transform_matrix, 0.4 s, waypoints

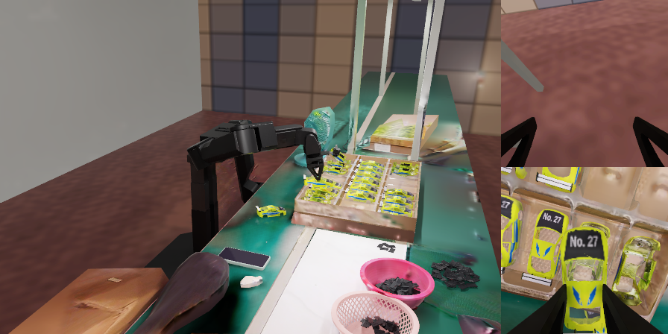R 606 -165 163, 22 6 -97, 25 -97 0, 35. L 610 263 -228, 84 8 -53, 1 -99 -12, 99. Base. Camera 943 -1833 815, -33 88 -34, 94 35 0
right matrix: 0.941 0.252 0.224 0.606 0.245 -0.968 0.062 -0.165 0.232 -0.004 -0.973 0.163; gripper: 0.035
left matrix: 0.539 0.014 0.842 0.610 -0.097 -0.992 0.079 0.263 0.837 -0.124 -0.533 -0.228; gripper: 0.099
base: 0.000 0.000 0.000

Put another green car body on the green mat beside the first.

right matrix: 0.837 0.505 0.210 0.455 0.487 -0.863 0.134 -0.158 0.249 -0.009 -0.968 0.150; gripper: 0.000
